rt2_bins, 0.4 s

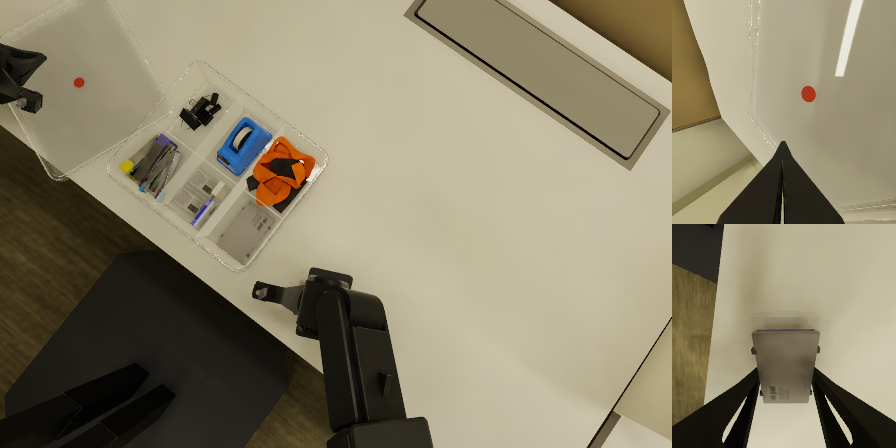R 393 -241 39, -2 -2 -100, 91 41 -3, 55. L 431 413 52, 70 1 -71, -71 1 -70, 0. Camera 432 -232 832, 10 7 -99, 60 -80 0

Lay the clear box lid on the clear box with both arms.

0 128 148 143 128 128 71 141 128 128 128 128 128 128 255
